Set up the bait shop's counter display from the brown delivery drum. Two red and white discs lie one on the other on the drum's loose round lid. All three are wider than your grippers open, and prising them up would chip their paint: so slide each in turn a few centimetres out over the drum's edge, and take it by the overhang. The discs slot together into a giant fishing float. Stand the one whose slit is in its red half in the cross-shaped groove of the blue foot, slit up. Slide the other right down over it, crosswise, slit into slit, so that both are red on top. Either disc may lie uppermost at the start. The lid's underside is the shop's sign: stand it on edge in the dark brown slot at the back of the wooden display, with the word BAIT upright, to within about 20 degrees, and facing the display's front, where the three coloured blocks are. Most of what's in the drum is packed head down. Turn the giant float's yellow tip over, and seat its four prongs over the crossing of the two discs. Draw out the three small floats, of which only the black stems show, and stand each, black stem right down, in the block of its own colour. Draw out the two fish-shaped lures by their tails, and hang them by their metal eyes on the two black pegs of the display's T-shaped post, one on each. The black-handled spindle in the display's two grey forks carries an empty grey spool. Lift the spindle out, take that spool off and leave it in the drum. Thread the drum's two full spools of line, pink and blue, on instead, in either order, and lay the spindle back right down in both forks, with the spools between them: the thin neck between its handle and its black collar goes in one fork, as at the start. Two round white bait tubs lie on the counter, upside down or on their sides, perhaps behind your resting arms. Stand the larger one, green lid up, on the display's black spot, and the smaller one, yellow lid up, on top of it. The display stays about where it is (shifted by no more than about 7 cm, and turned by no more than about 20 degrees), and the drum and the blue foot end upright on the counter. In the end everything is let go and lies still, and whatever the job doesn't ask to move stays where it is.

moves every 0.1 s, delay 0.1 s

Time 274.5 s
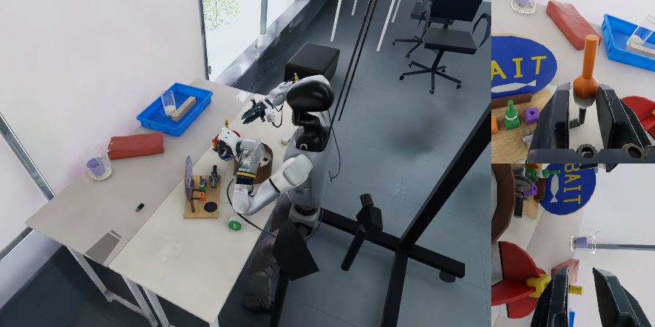C545 R494690506420527447466406502018e571661525 L466689462419543540535480592017e497694403

R503504499491503487500 L484524484479492501490
R503505499491503487500 L482523483479492503490
R502505499491504486500 L480522480478492505490
R502505499491504486500 L479526479479494507490
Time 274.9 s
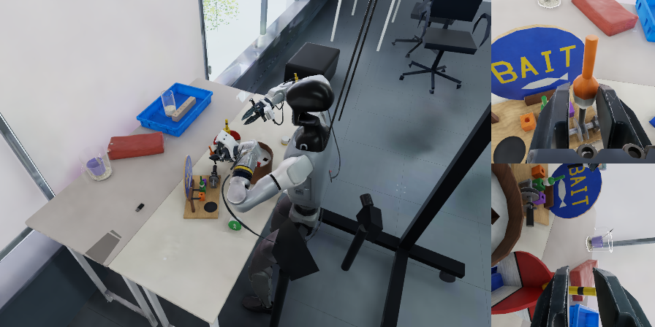C545 R494691506423534447453413512018e571661525 L463698457417550524530506595017e495684399

R503505499490503486500 L475524477479496510490
R503505499491503487500 L473523475487501512490
R502504499492503489500 L474520476494504512490
R502504500493503490500 L476514478499505513490
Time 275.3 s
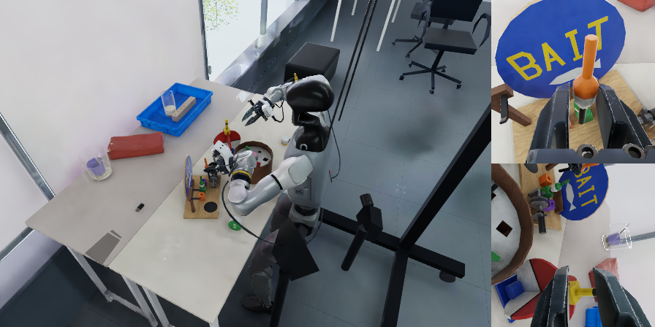C545 R495692505426540446441422522018e571661525 L456710449413546517532526591017e497684393

R502504500495502493500 L483502490501504510490
R502504500495502492500 L486497491508505508490
R502505499493502489500 L488497491514508506490
R503505498491503487500 L487498487519509506490
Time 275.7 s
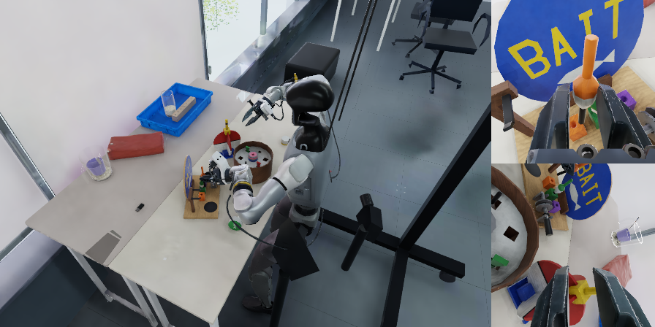C545 R496693505429544445434430528018e571661525 L454714446414542530540519590017e503684386

R503505498491503487500 L488494492521510507490
R502504499494502490500 L489490494515506507490
R502504500495502493500 L490491496508502507490
R502504499496501494500 L491494497503500506490
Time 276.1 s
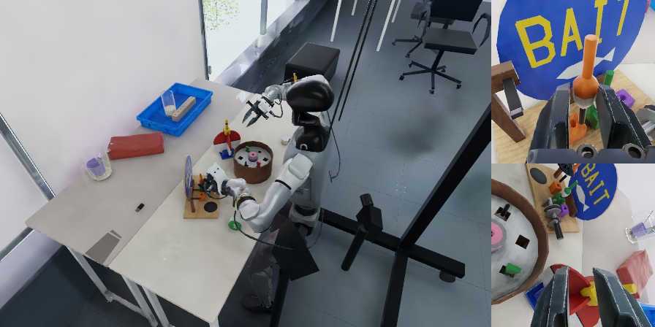C545 R496694505433547443429438533018e570661525 L453714445416534542547505588017e507685382

R502503500496502494500 L492501496501499504490
R502504500496501494500 L493503495500499504490
R502503499496501494500 L494504495500499503490
R501503499497501495500 L494502494500498504490
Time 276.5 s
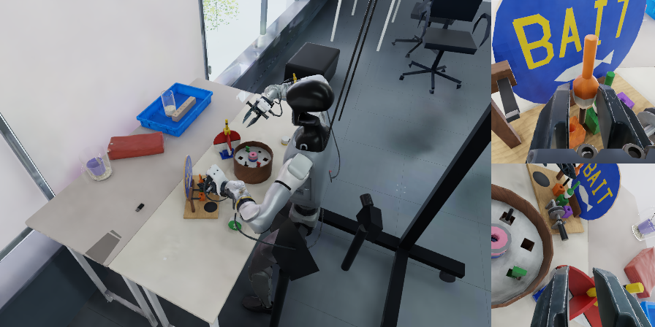C545 R497695504435549442426444537018e570661525 L453717445416533544547504588017e508686382

R501503501498501496500 L494499495500498504490
R501503500 L494497495499498504490
R501502500 L494496495499499503490
L494496495499499503490
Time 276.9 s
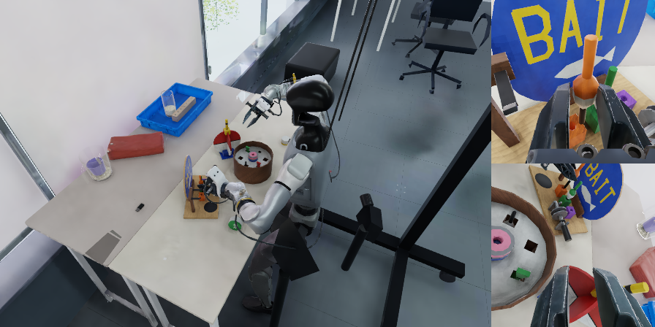C545 R497695504436549442425446537018e570661525 L453717445416532544547503588017e508687382

L494496495499498503490
L494496494499498503490
L494496495499498503490
L494496495499498503490
L494496495499498503490
L494496495499498503490
L494496495499498503490
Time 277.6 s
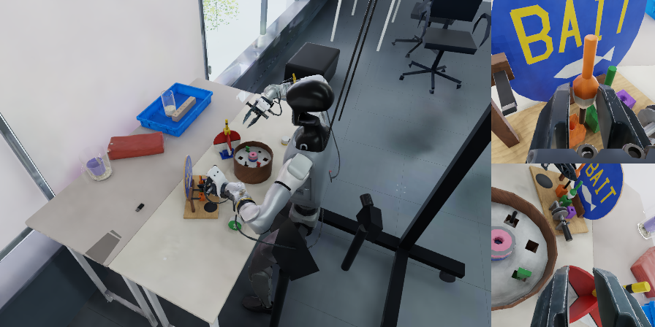C545 R497696504436550441424447538018e570661525 L453717445416532544547504588017e508687382

L494496495499498503490
L494496495499498503490
L494496495499498503490
L495496496499499503490
L497497497
L499499498
hold
